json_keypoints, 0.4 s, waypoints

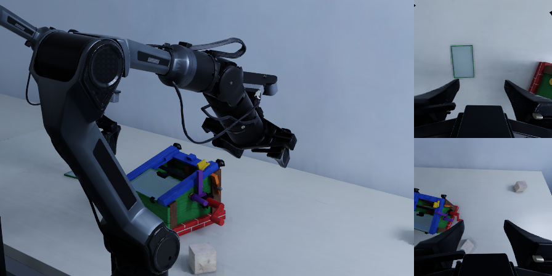R 298 -291 207, 66 7 -74, 10 -100 -1, 85. L 372 227 92, 22 3 -97, 6 -100 -2, 99. Camera -577 -894 577, 73 61 -31, 64 -77 0
{"right": {"points": [218.4, -298.8, 296.8, 293.1, -238.5, 207.8, 303.1, -342.7, 207.1]}, "left": {"points": [345.2, 223.9, 208.9, 375.4, 167.8, 91.0, 368.3, 287.0, 93.0]}}

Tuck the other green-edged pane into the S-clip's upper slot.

{"right": {"points": [218.3, -299.0, 296.6, 293.0, -238.1, 207.9, 303.1, -343.0, 206.9]}, "left": {"points": [357.4, 293.5, 172.6, 385.7, 237.1, 54.2, 370.1, 355.9, 54.5]}}
